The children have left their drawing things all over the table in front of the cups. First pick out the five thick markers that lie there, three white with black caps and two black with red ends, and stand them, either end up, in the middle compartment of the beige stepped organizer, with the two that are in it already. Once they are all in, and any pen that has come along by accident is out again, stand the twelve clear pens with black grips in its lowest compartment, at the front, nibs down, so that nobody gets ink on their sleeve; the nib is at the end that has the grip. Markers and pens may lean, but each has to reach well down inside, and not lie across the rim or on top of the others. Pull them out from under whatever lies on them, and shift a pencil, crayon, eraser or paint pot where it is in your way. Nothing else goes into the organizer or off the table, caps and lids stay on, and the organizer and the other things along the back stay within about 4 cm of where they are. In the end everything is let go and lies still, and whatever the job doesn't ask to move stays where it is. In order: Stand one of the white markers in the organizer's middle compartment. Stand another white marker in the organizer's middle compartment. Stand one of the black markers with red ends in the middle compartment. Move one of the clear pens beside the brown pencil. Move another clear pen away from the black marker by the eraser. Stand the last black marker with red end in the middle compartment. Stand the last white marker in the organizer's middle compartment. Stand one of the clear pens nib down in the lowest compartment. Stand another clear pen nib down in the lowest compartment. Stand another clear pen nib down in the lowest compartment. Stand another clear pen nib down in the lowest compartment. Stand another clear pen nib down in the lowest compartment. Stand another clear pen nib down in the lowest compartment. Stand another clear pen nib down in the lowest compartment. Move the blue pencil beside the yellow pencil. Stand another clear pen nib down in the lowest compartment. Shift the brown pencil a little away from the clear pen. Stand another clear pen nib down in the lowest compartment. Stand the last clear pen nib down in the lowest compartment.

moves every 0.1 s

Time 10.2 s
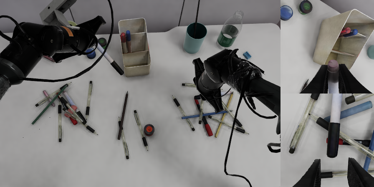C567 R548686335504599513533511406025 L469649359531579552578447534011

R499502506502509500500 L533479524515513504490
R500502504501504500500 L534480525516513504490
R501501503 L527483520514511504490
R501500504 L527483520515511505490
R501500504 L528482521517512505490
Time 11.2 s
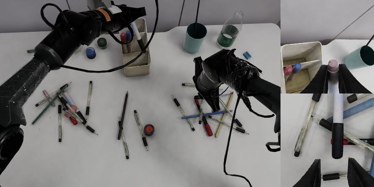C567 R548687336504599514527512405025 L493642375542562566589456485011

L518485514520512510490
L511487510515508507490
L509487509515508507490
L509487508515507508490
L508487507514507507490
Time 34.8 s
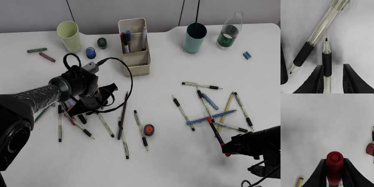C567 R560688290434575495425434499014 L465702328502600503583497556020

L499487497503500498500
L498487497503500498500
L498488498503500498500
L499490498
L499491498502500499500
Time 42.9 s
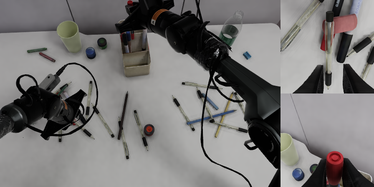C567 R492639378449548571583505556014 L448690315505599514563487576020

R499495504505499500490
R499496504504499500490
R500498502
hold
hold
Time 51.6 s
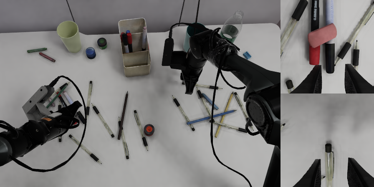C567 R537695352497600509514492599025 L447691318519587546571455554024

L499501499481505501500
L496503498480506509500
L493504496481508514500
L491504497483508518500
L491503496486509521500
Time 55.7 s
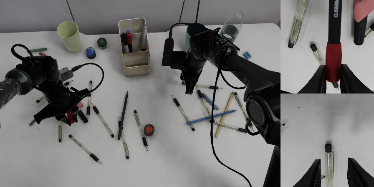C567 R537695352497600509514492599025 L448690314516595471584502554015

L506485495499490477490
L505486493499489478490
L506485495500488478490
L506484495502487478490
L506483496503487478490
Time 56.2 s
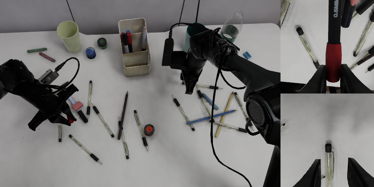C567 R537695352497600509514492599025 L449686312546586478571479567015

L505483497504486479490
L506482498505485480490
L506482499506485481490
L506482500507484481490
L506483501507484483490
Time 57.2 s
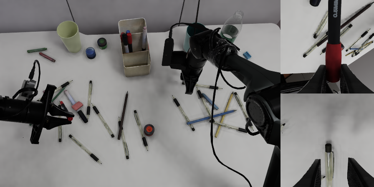C567 R537695352497600509514492599025 L450678312575565507535452580015

L502496500
L502496500
L502496499
L502497499
L501498499
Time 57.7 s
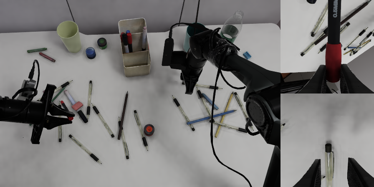C567 R537695352497600509514492599025 L451677312576564508534451580015

hold
hold
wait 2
L503492505503499500490
L507483509505499501490
L514466520508497500490
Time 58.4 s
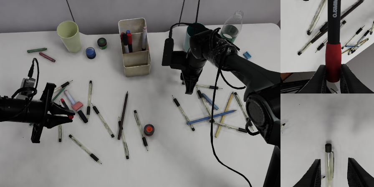C567 R537695352497600509514492599025 L452673313576564510533448578015

L520453529510496500490
L525446539510495497490
L528445543509494496490
L530449547506494494490
L532452549504493493490
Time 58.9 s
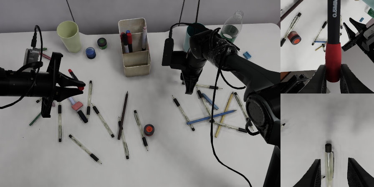C567 R537695352497600509514492599025 L463653327579558521527437573015

L534457553501493492490
L535461555499493491490
L532470550498493491490
L528477545497494491490
L526481541497494492490
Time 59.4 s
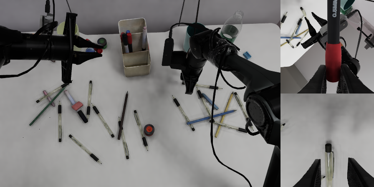C567 R537695352497600509514492599025 L476640346584549525515436575014

L517487530498495495490
L518488530497494495490
L520488534495494493490
L520489532495494493490
L521490533493493491490
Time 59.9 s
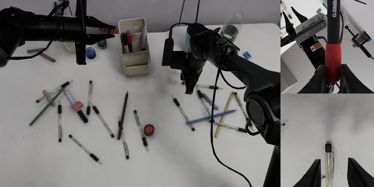C567 R537695352497600509514492599025 L483636357587543525507440579014

L523490536492492490490
L523491537489491489490
L523493535487491489490
L520495531486490489490
L518497528485490488490
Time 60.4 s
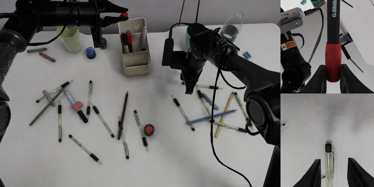C567 R537695352497600509514492599025 L491635369589535528491454588014

L516497525484490488490
L514498523483491488490
L510497517489493492490
L509497515488493492490
L509497515488493492490
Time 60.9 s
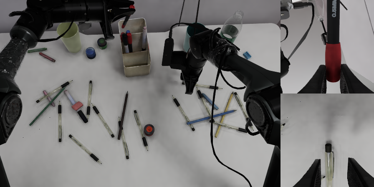C567 R537695352497600509514492599025 L496636375591529529478474594014

L508497513489493493490
L507498512488493492490
L507498512488493492490
L507497512488493492490
L507498512485493491490
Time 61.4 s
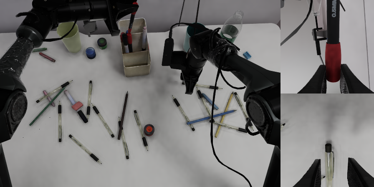C567 R537695352497600509514492599025 L498637378591526531470493595014

L507498512483492490490
L506498510487493492490
L504497508493495495490
L503497506497497498490
L502497506
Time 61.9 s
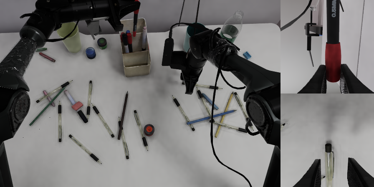C567 R537695352497600509514492599025 L499637380592523533465507593014

L502497505
L502497505
L502498504
L501499503
hold
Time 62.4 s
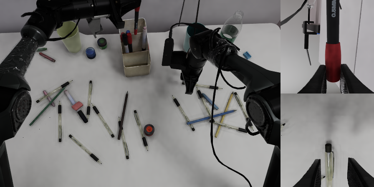C567 R537695352497600509514492599025 L499636381591522534463508593014

hold
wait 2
L501509500501502500490
L501517500500503500490
L501528500500505500490
L501534500500507499490
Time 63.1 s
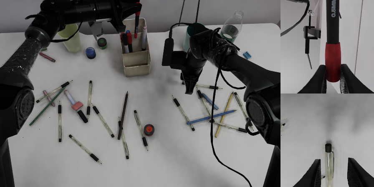C567 R537695352497600509514492599025 L500643382592524532465508593014

L499537499500508499490
L498537500501508498490
L497534500501508498490
L498531500501507497490
L498526500501506497490
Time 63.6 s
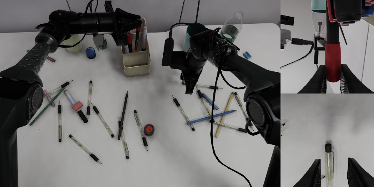C567 R537695352497600509514492599025 L500661382594525523474510596014

L498521500501505497490
L498516499502504498490
L497512499502503498490
L497509500501503498490
L497507500501502497490
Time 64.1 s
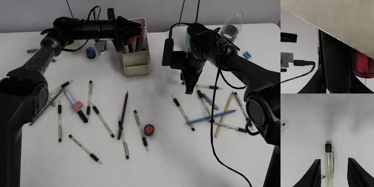C567 R537695352497600509514492599025 L500669382595524519478509597014

L497505500501502497490
L497505499501502498490
L497502499501502498514
L496502499500501498512
L496501500500501498509
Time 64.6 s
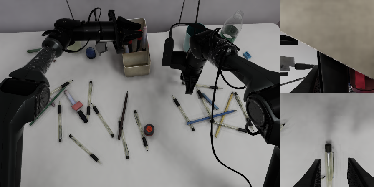C567 R537695352497600509514492599025 L501671382596523518479509597025

L496502500
L490495498499499499500
L485489497
L476478494500497501500
L469468493502496502500
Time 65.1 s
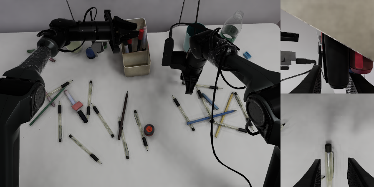C567 R537695352497600509514492599025 L496668381595524520477510597025

L473467493509499506500
L480473493515503511500
L482479491518505515500
L482481487518505516500
L475479485517504517500
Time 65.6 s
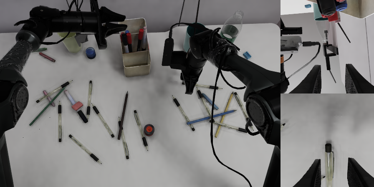C567 R537695352497600509514492599025 L488656378592534522481488597025

L470478484517503518500
L465483481515502519500
L461488479513501519500
L466494481510500515500
L466502481507500514500
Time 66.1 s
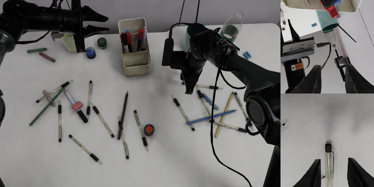C567 R537695352497600509514492599025 L475648369583550526490468594025

L465509479505500515500
L463513476504500516500
L463518476502501516500
L465523477501502516500
L466527478500502515500
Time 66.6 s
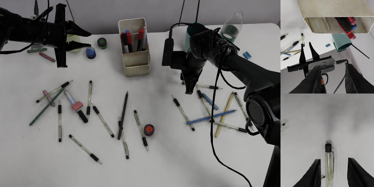C567 R537695352497600509514492599025 L463654359572564525499465594025

L476520484500501511500
L477522486500502511500
L476526485499503512500
L475529483498504512500
L475533482498507513500
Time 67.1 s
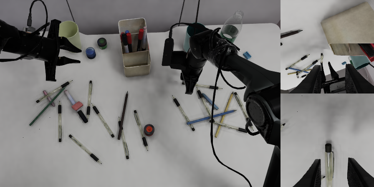C567 R537695352497600509514492599025 L454664353563575519508469595025

L474535483498508515500
L480527488499507512500
L482529488499508512500
L482533488499510513500
L482535488499513514500
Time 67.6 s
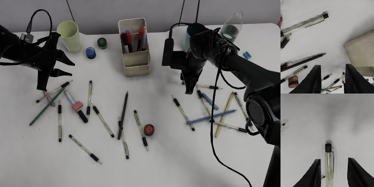C567 R537695352497600509514492599025 L447674348552585512524473593025

L482535488499515515500
L486531489499516515500
L488529490500517515500
L490525491501518514500
L491522494502518513500
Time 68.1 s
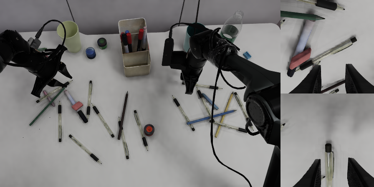C567 R537695352497600509514492599025 L442685344537593501547480586025

L494515496501513509500
L494513497502513509500
L494512498502514509500
L495510499502513508500
L496509500502513508500
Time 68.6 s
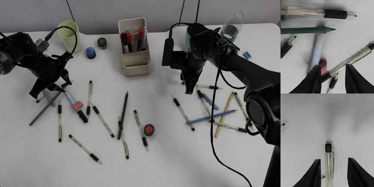C567 R537695352497600509514492599025 L440690342526596496563486576025

L496509500503513508500
L496508500503513508500
L496508500503515509500
L495509499502517510500
L496507500502513508500
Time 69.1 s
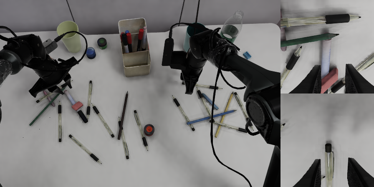C567 R537695352497600509514492599025 L439693341516599494577492563025

L497504501502508505500
L498502502502504502500
L498501502501503501500
L499501502
L499501501
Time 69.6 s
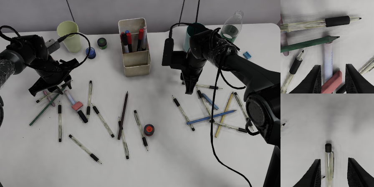C567 R537695352497600509514492599025 L439694342513599494580493560025

hold
hold
hold
hold
hold
L500510500498500501500
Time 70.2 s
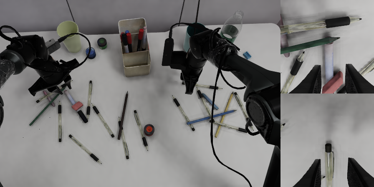C567 R537695352497600509514492599025 L439694342513599494581493559025

L500519500496501501500
L500524499495501501500
L501524498495501501500
L501518499496501501500
L502514499497500501500
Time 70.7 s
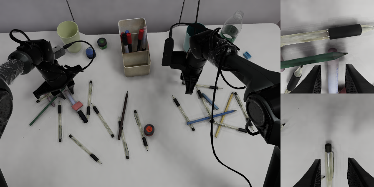C567 R537695352497600509514492599025 L439703341511598487582499558025

L502510500497500500500
L501508499
L501505499
L500503499
L500502499499500500475
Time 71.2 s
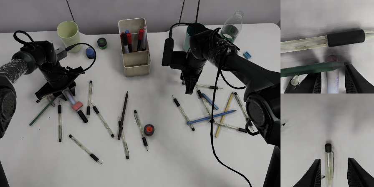C567 R537695352497600509514492599025 L439706341511598485582500557019

L500501499499500500475
L500501499499499500489
L500501499499499500490
L500496500503499501490
L499490502508499502490
L497483503515500504490
L496476505520500504490
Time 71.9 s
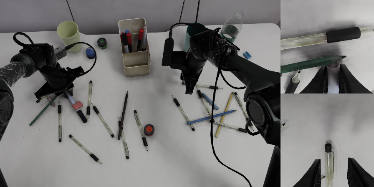C567 R537695352497600509514492599025 L439703341508600494583497556012

L496474506523500504490
L496475507524501503490
L496477506524502502490
L496478506524503501490
L496478506524504500490
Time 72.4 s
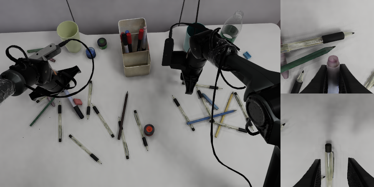C567 R537695352497600509514492599025 L437694344504597526585483550012

L497478506525504500490
L498479505525506500490
L498479505524507500490
L499479505524508500490
L498479505524508500490
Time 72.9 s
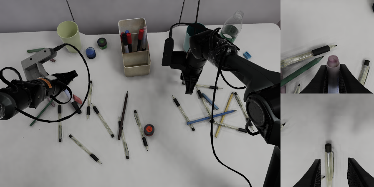C567 R537695352497600509514492599025 L437688345508583555589470533012

L497480505524509501490
L496480504524509503490
L497479504524509504490
L497478503524509505490
L496473503524508505490
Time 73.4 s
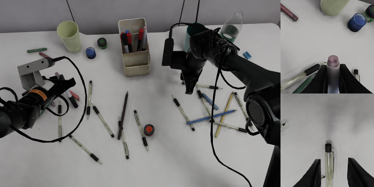C567 R537695352497600509514492599025 L437682347514564576594468510012

L496468502523507506490
L497463501522507507490
L497461500520507508490
L497472499514504505490
L498484499508502503490
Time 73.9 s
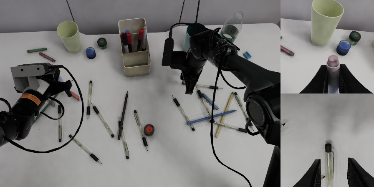C567 R537695352497600509514492599025 L437670348517545588597476494012

L498493498504500501490
L497496498
L497496498
L497496498
L497496499
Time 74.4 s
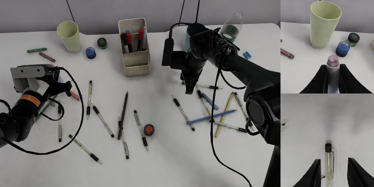C567 R537695352497600509514492599025 L437669347517544588597477493012

L498498499
L498499500
hold
hold
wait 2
L505491502502501499490
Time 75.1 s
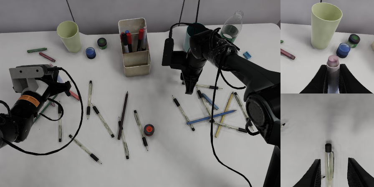C567 R537695352497600509514492599025 L436669347517543589597477493012

L510482504504503499490
L522466510509506499490
L534454515512509499490
L545449520513511499490
L550450521512512499490
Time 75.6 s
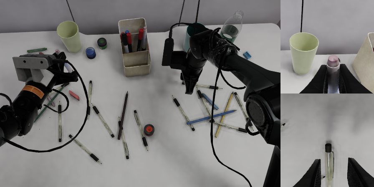C567 R537695352497600509514492599025 L447654352526529592595477480012

L553455523510512500490
L555460524509511500490
L551472522506509500490
L546482520504508500490
L542487518502507501490
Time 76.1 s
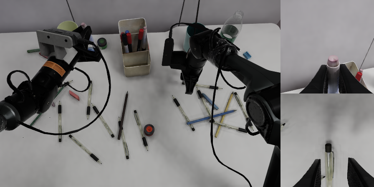C567 R537695352497600509514492599025 L465639361538517591592480465012

L541489518502507501490
L542491519502507502490
L534494515501505502490
L534497514500505503490
L536498515500505503490
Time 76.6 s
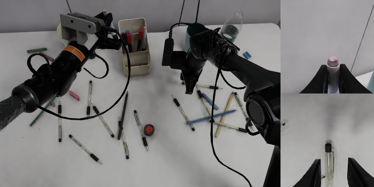C567 R537695352497600509514492599025 L480635369545514588589483457012

L537500516499505503490
L536501515499504504490
L532503513499503504490
L530504511498503505490
L526506510498503505490
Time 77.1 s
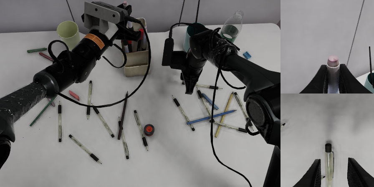C567 R537695352497600509514492599025 L492635375549516586587487453012

L524506508497503505490
L517505505498502504490
L515505504498502504490
L515504504498502504490
L514504504498502503490
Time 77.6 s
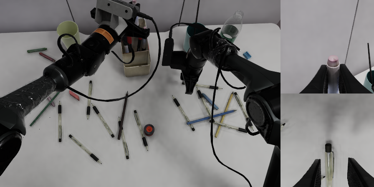C567 R537695352497600509514492599025 L497637378550521584587491451012

L513504503498502504490
L512504502497502504490
L512504502497502504490
L513505502497502505490
L513505502497502505490
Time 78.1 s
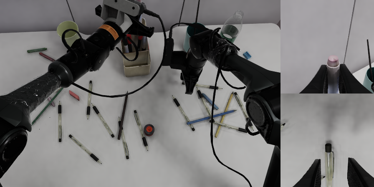C567 R537695352497600509514492599025 L500638379550525583586494450012

L511505501498502504490
L508503500498501503490
L506502500
L506501499
L506501499
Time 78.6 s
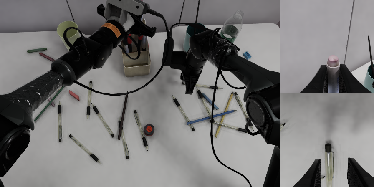C567 R537695352497600509514492599025 L501639380549528583586496450012

L507501499
L505501499
L503500499
hold
hold
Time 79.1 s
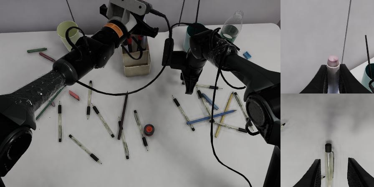C567 R537695352497600509514492599025 L503639379550529582586496449012

hold
hold
L500508501
L500516501
L500527501
L500536501
